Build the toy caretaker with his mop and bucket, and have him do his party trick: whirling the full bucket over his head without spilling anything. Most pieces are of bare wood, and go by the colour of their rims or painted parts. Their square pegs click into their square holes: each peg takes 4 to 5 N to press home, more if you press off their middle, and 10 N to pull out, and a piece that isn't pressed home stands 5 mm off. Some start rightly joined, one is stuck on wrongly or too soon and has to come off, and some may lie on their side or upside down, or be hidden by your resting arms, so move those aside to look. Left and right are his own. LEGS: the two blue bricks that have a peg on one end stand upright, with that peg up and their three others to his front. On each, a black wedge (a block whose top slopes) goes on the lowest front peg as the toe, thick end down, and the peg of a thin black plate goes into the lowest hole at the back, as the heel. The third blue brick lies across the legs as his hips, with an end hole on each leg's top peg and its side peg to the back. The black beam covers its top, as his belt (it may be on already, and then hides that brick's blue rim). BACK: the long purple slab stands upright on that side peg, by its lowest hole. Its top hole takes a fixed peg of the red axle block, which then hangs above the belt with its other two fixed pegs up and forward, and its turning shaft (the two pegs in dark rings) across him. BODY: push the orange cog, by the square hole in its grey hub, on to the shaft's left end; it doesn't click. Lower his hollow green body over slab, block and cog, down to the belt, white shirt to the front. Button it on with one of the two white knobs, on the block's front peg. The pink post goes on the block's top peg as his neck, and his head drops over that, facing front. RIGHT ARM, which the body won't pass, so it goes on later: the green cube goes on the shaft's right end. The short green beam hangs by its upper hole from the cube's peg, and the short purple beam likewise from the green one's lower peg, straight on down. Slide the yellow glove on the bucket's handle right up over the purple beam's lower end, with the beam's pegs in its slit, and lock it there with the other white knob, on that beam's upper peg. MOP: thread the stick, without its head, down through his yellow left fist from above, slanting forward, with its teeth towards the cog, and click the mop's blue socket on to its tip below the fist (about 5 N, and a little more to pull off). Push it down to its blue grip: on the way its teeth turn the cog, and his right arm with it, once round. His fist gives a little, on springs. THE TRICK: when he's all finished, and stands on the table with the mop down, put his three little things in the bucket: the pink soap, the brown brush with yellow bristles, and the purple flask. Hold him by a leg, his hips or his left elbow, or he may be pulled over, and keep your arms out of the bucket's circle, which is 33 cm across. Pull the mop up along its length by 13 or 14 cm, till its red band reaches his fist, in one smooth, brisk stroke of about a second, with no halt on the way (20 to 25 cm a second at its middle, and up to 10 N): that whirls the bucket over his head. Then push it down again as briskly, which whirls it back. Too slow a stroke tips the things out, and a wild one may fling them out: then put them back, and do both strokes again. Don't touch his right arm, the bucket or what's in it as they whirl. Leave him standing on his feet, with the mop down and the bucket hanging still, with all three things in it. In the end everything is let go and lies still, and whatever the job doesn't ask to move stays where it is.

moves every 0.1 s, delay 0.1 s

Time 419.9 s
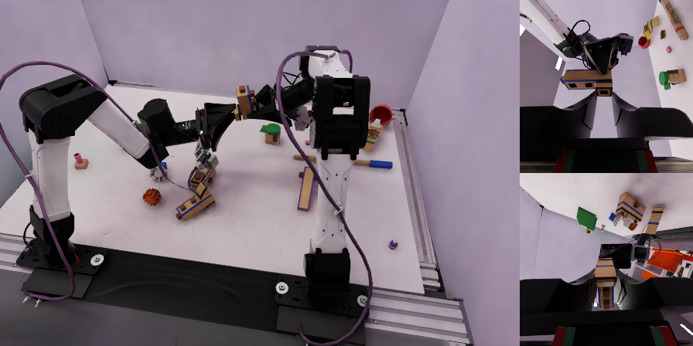C546 R492633434421561508513529405031 L485630431599486509511595531030

R479492488498494505490 L507490490502506498490
R477493486498493505490 L509490488502507498490
R479494487498493504490 L508491488502506498490
R479494487498494504490 L508492489501506498490
R479494487498494504490 L508492489502506498490
R479494488498494504490 L508492489502506498490
R479494487498494504490 L508492489502506498490
R479494487498494504490 L508492489502506498490
R479494487498494504490 L508492489501506498490
R479494487498494504490 L508492489501506498490
R486496491499496503490 L505494492501504499490
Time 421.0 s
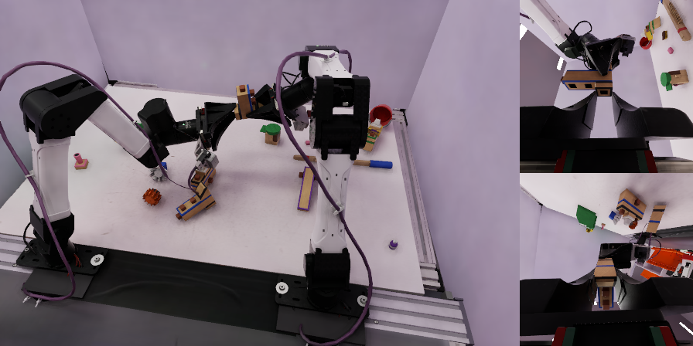C546 R492632433420560508513529405031 L486629431598485509512594531030

R491497494499497502490 L503496495501503499490
R495498496499498501490 L502498497500502500490
R498499498500499500490 L500499498500501500490
R500499499 L499500500
hold
R502499500500500500490 L498500501500500500490
R505500501500501499490 L496501503499499500490
R508500502501502498490 L495502505499498500490
R510501504501502498490 L493502507499497500490
R510501504501502498490 L493502507499497500490
R509501503501502498490 L493502507499497500490
R508501503501502498490 L493502507499497500490
R508501503501502498490 L493502507499497500490
R508501503501502498490 L494502506
R508501503501502498490 L495502505
R508500503501502498490 L496502504
R508501503501502498490 L496502504
R508501503 L496502504
R508501503 L496502504
R508501503 L496502504
R508501503501502498490 L496502504
R508501502 L496502503
R507500502 L496502503
R507501502 L496502503
R507501502 L496502503
R507501502 L496502503
R507501502 L496502503
R507501502 L496502503
R507501502 L497502502
R507500502 L497502502
R504500501500501499490 L498501501
R501499499500500500490 L499500500500500500490
L499500500500500500520
L499500500500500500520
L499500500500500500517
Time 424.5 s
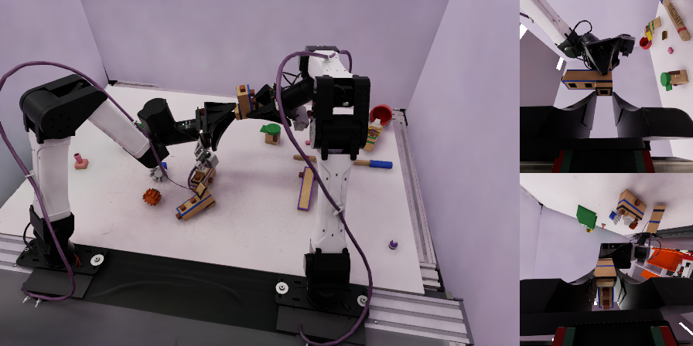C546 R493632434421560509511529405031 L485629432598484510512594531048

R495498497 L502501497
R491498495 L504502495
R492498495 L504502495
R492498496 L503502495
R492498496 L494503496
R492497496 L484504497
R492497496 L471504496
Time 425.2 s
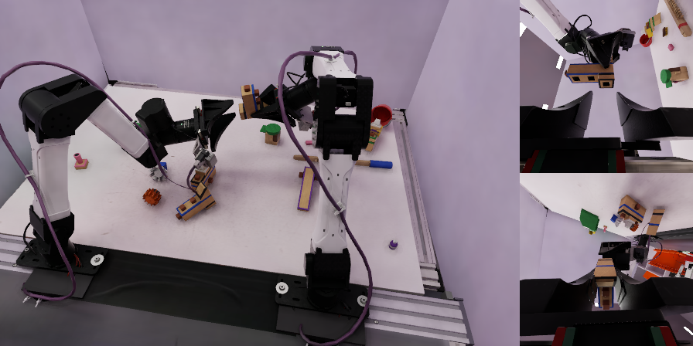C546 R495633435421561510510529405031 L483631431599486510510595530049

R492497496 L460499495
R492497496 L465490496503501497500
R489499490506492500490 L479483495504502496500
R487501483511487499490 L494481494505503496500
R486503478517482498490 L499485495504502497500
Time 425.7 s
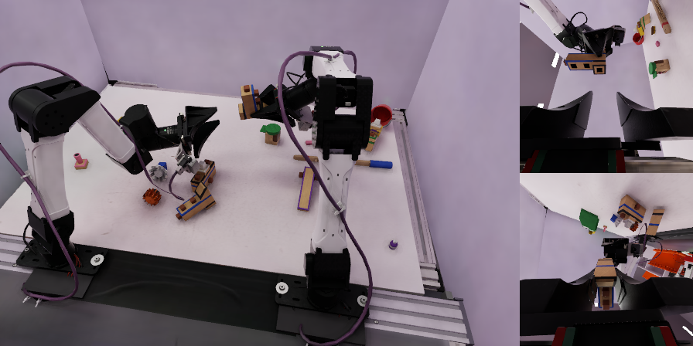C546 R494633433421561509513531406031 L473634431599487510510595528049

R488504477520480497490 L499488497503501498500
R490505478522479497490 L498489498
R492507479523478497490 L499489498
R492509479524478497490 L499489498
R493509479524477497490 L498489498
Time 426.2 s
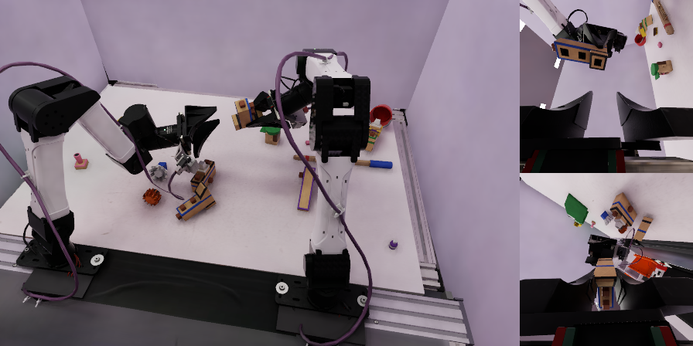C546 R490635425421561504534549420031 L473633431599486510510595529049

R493509479524477497490 L499489498
R494509480524477497490 L499489498
R495510480523477498490 L499490498
R496511480523477498490 L499490498
R496511481524477498490 L498490498
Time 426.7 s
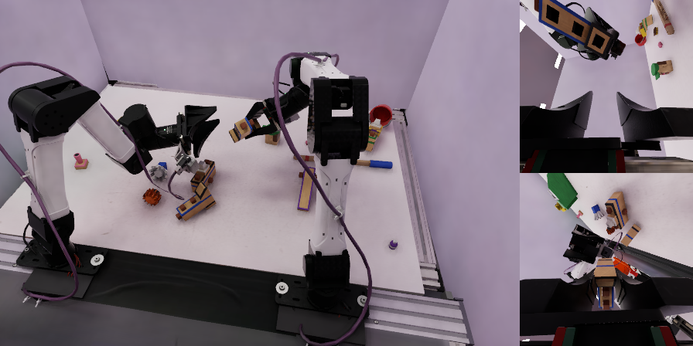C546 R489637419422562500551563441031 L473633431599486510510595529049

R496511481524477498490 L499490498
R497511481524477499490 L499490498
R497511483524477499490 L499490498
R498512483523477499490 L499490498
R498513484523476499490 L499490498
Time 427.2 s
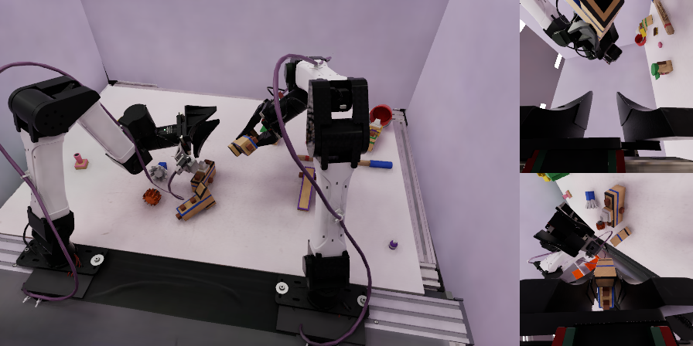C546 R488641411423564496563574475031 L473633431599486510510595529049

R498513484523476499490 L499490498
R499513485523476500490 L499490498
R500513485523476500490 L499491498
R500512486523476500490 L499493499
R500513487523476500490 L499498500
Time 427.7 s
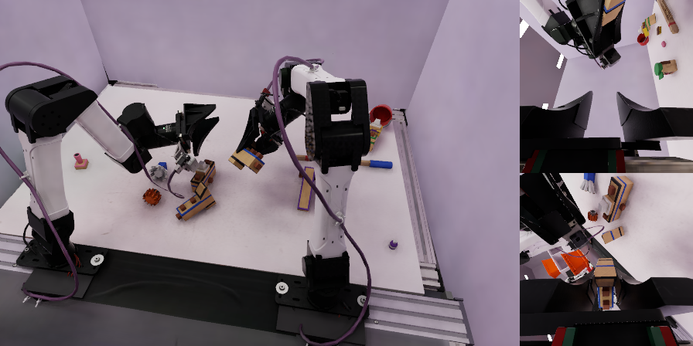C546 R488644405425565492564576510031 L473631430598485509512594531049

R499513487522476501490
R500513488522476501490
R500513488522476501490
R500513489522476501490
R500513489522475502490
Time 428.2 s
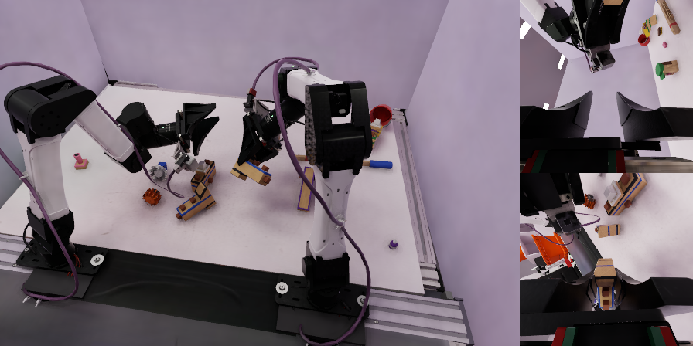C546 R488648400426567488557570543031 L473631430598485509512594531049

R499513490521475502490
R500513490521475502490
R500513490521475502490
R500512490521475502490
R499512491521475503490
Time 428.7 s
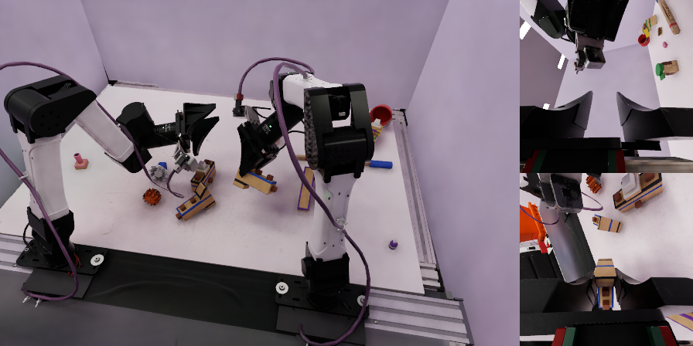C546 R488652395428568484540559571031 L473631430598485509512594531049

R499512491521475503490
R499512491520475503490
R499512492520475503490
R499511492520475503490
R498512492520475503490
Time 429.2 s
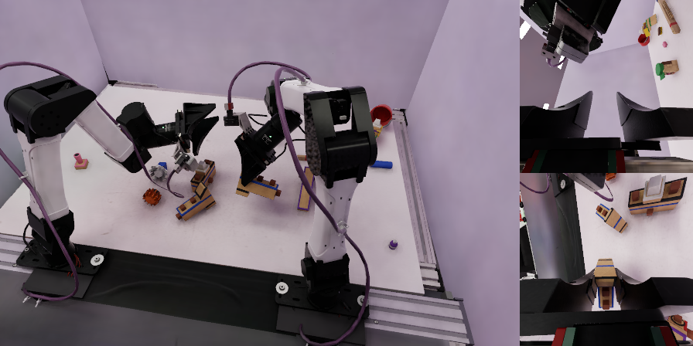C546 R488655392430569480516542589031 L473631430598485509512594531049

R498511492520475503490
R498511492519475504490
R498510493519475504490
R498511492519475504490
R497512492519475504490
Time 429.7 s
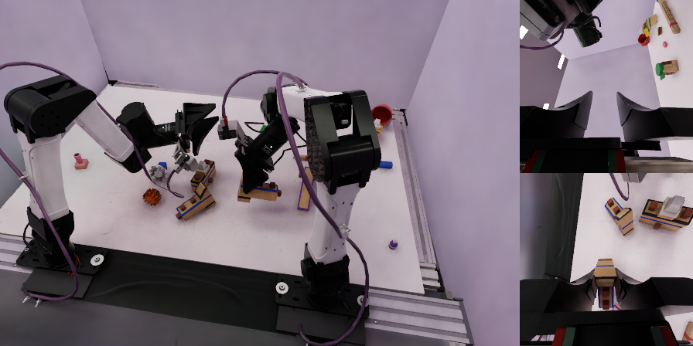C546 R488658389433570477489521597031 L473631430598485509512594531049

R496512491518474504490
R497515495514480503490
R498517497509486502490
R499518498505491501490
R499517499503494501490
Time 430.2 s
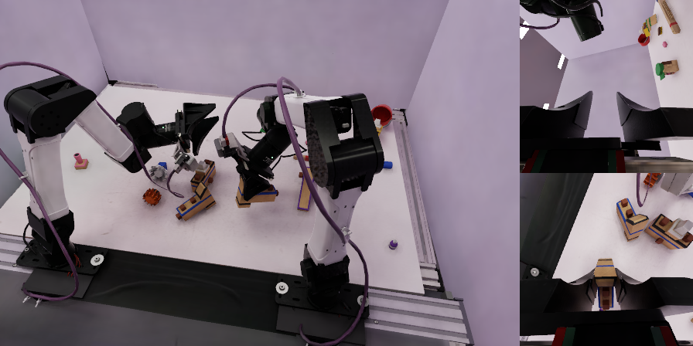C546 R488662386435571475470506595031 L473631430598485509512594531049

R498515500502496501490
R498516499501496500490
R498516499500497500490
R498516498500497500490
R498514498499497500490
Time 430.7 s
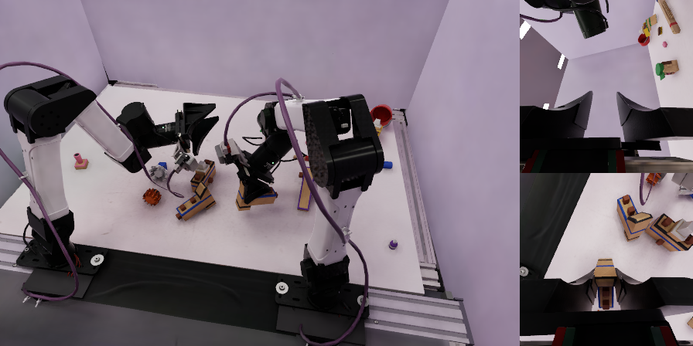C546 R488665387434572476468502595031 L473631430598485509512594531049

R499511498498497499490
R498509498498497499490
R499508497498497499490
R498508498498498499490
R499508497497498499490
R499508497497498499490
R499509496497498499490
R499508497497498499490
R499508497497498499490
R499508496497498499490
R499508496497498499490
R499508496497498499490
R499508496497498499490
R499508496497498499490
R499508496497498499490
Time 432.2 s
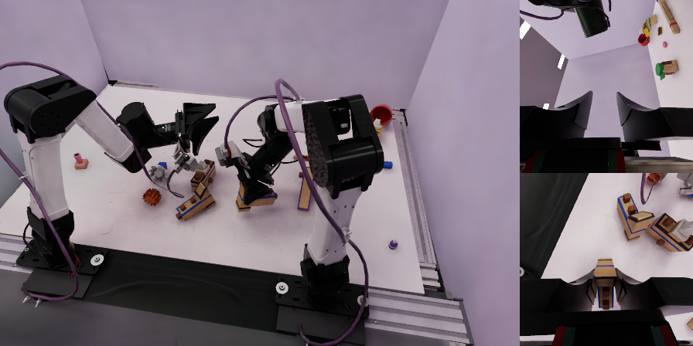C546 R487666387434572476467501594031 L473631430598485509512594531049

R499507497497498499490
R500504498
hold
hold
hold
